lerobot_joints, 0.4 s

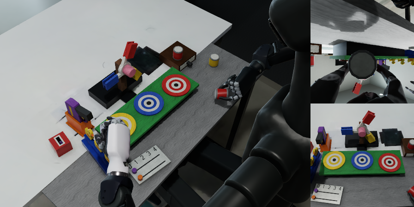R joints -36 -68 68 -7 -110 6 -55, 330 -189 65, 70 58 -42, -64 77 0, 39, tips 12 93 170, 12 149 186, -2 93 119, -22 96 123, -41 100 123. L joints -11 66 -17 -23 90 3 23, 430 284 223, 88 -8 -48, 15 -90 41, 51, tips 31 97 166, 32 169 174, 30 105 106, 50 108 102, 68 113 99. Camera -67 579 1036, 43 -45 -78, -72 -70 0
{"right_j1.pos": -35.8, "right_j2.pos": -67.6, "right_j3.pos": 67.9, "right_j4.pos": -6.9, "right_j5.pos": -109.7, "right_j6.pos": 5.5, "right_j7.pos": -55.0, "right_grip.pos": 42, "right_thumb_x.pos": 12.4, "right_thumb_y.pos": 92.6, "right_thumb_z.pos": 169.8, "right_index_x.pos": 12.5, "right_index_y.pos": 148.7, "right_index_z.pos": 186.4, "right_middle_x.pos": -2.2, "right_middle_y.pos": 92.7, "right_middle_z.pos": 118.5, "right_ring_x.pos": -21.6, "right_ring_y.pos": 96.4, "right_ring_z.pos": 123.4, "right_little_x.pos": -40.7, "right_little_y.pos": 99.8, "right_little_z.pos": 122.6, "left_j1.pos": -11.0, "left_j2.pos": 65.8, "left_j3.pos": -16.9, "left_j4.pos": -22.8, "left_j5.pos": 90.4, "left_j6.pos": 3.2, "left_j7.pos": 22.9, "left_grip.pos": 53, "left_thumb_x.pos": 30.6, "left_thumb_y.pos": 96.7, "left_thumb_z.pos": 166.3, "left_index_x.pos": 32.3, "left_index_y.pos": 168.8, "left_index_z.pos": 174.1, "left_middle_x.pos": 30.4, "left_middle_y.pos": 105.4, "left_middle_z.pos": 105.7, "left_ring_x.pos": 50.5, "left_ring_y.pos": 107.9, "left_ring_z.pos": 102.3, "left_little_x.pos": 67.5, "left_little_y.pos": 113.4, "left_little_z.pos": 99.3}

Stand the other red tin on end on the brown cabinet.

{"right_j1.pos": -36.0, "right_j2.pos": -69.9, "right_j3.pos": 66.5, "right_j4.pos": -0.6, "right_j5.pos": -93.4, "right_j6.pos": 0.0, "right_j7.pos": -58.3, "right_grip.pos": 26, "right_thumb_x.pos": 12.4, "right_thumb_y.pos": 92.6, "right_thumb_z.pos": 169.8, "right_index_x.pos": 12.5, "right_index_y.pos": 148.8, "right_index_z.pos": 186.4, "right_middle_x.pos": -2.2, "right_middle_y.pos": 92.7, "right_middle_z.pos": 118.5, "right_ring_x.pos": -21.6, "right_ring_y.pos": 96.4, "right_ring_z.pos": 123.4, "right_little_x.pos": -40.7, "right_little_y.pos": 99.8, "right_little_z.pos": 122.6, "left_j1.pos": -11.0, "left_j2.pos": 65.8, "left_j3.pos": -16.9, "left_j4.pos": -22.8, "left_j5.pos": 90.4, "left_j6.pos": 3.2, "left_j7.pos": 22.9, "left_grip.pos": 59, "left_thumb_x.pos": 30.6, "left_thumb_y.pos": 96.8, "left_thumb_z.pos": 166.3, "left_index_x.pos": 32.3, "left_index_y.pos": 168.5, "left_index_z.pos": 174.1, "left_middle_x.pos": 30.4, "left_middle_y.pos": 105.4, "left_middle_z.pos": 105.7, "left_ring_x.pos": 50.5, "left_ring_y.pos": 107.9, "left_ring_z.pos": 102.3, "left_little_x.pos": 67.5, "left_little_y.pos": 113.4, "left_little_z.pos": 99.3}
